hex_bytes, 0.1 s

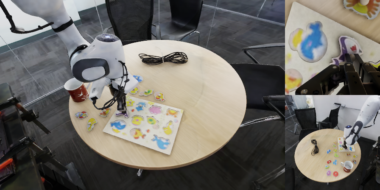R -140 566 446, -4 100 -4, -5 4 100, 12. Camera 589, -7 73 68, 100 9 0

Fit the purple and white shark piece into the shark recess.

8057FB8097FC8097FEFFF
